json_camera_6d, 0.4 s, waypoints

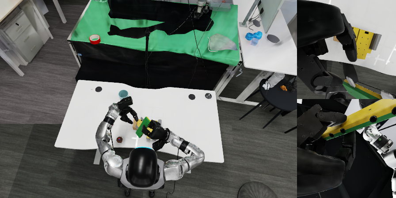R -19 157 1037, -66 -47 59, -70 11 -70, 14, tips -8 75 129, -7 98 128, -48 45 63. L -91 141 1101, 54 83 -16, -55 20 -81, 40, tips 5 -65 132, 4 -111 132, -40 -46 63. Camera 1255, 2 -51 -86
{"right": {"position": [-0.019, 0.157, 1.037], "rotation": [-0.269, 0.876, 0.401, -0.703, 0.106, -0.703], "gripper": 0.014, "thumb": [-0.008, 0.075, 0.129], "index": [-0.007, 0.098, 0.128], "middle": [-0.048, 0.045, 0.063]}, "left": {"position": [-0.091, 0.141, 1.101], "rotation": [0.641, -0.529, -0.557, -0.545, 0.197, -0.815], "gripper": 0.040, "thumb": [0.005, -0.065, 0.132], "index": [0.004, -0.111, 0.132], "middle": [-0.040, -0.046, 0.063]}}

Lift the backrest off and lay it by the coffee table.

{"right": {"position": [-0.017, 0.156, 1.039], "rotation": [-0.283, 0.881, 0.379, -0.701, 0.080, -0.708], "gripper": 0.000, "thumb": [-0.008, 0.075, 0.129], "index": [-0.007, 0.099, 0.128], "middle": [-0.048, 0.045, 0.063]}, "left": {"position": [-0.075, 0.144, 1.093], "rotation": [0.599, -0.545, -0.587, -0.636, 0.122, -0.762], "gripper": 0.037, "thumb": [0.004, -0.064, 0.132], "index": [0.004, -0.112, 0.132], "middle": [-0.040, -0.046, 0.063]}}
